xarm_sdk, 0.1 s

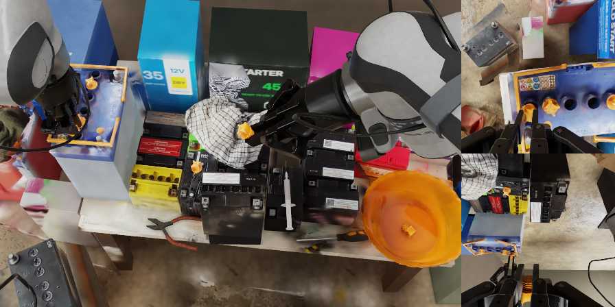R 431 -24 369, 0 76 -65, -100 0 0, 14. L 531 309 244, 1 0 -100, 98 -18 1, 13. Camera 11 10 1049, 49 1 -87, 0 -100 -1
right.set_servo_cartesian([430.8, -24.0, 368.6, 180.0, 49.6, -90.2])
right.set_gripper_position(135)
left.set_servo_cartesian([530.9, 309.4, 244.1, 179.6, -0.3, 79.6])
left.set_gripper_position(125)

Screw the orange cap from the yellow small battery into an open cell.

right.set_servo_cartesian([432.1, -23.2, 366.6, 180.0, 49.6, -90.1])
right.set_gripper_position(0)
left.set_servo_cartesian([530.8, 309.4, 243.9, 179.7, -0.3, 79.6])
left.set_gripper_position(3)
